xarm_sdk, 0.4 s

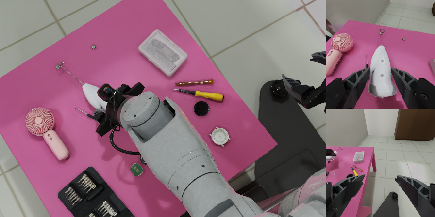R 253 -194 170, 80 14 -58, 15 -99 -3, 79. L 428 215 45, 56 23 -79, 37 -93 -1, 47. Camera 81 246 1133, 24 -13 -96, -48 -88 0
right.set_servo_cartesian([252.7, -193.7, 169.7, -177.5, -54.5, 6.8])
right.set_gripper_position(850)
left.set_servo_cartesian([428.3, 214.9, 45.2, -179.6, -37.6, 21.7])
left.set_gripper_position(512)

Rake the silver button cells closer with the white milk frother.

left.set_servo_cartesian([448.8, 218.8, 41.4, -180.2, -37.4, 24.3])
left.set_gripper_position(46)
